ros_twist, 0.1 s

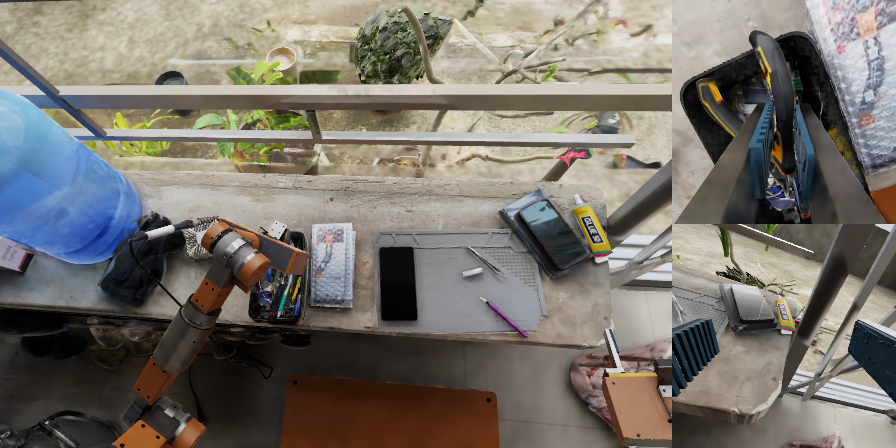R 392 -401 143, 94 -1 -35, 10 -96 27, 88. L 529 246 74, 22 -7 -97, -35 -94 -1, 13. Camera 304 33 870, 34 12 -93, 8 -99 -10

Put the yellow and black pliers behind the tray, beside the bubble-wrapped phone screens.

right_twist: {linear: {x: 0.000, y: 0.000, z: 0.000}, angular: {x: 0.00, y: 0.00, z: 0.00}}
right_gripper: {position: 0.088}
left_twist: {linear: {x: 0.012, y: -0.004, z: 0.061}, angular: {x: 0.00, y: 0.00, z: 0.00}}
left_gripper: {position: 0.000}
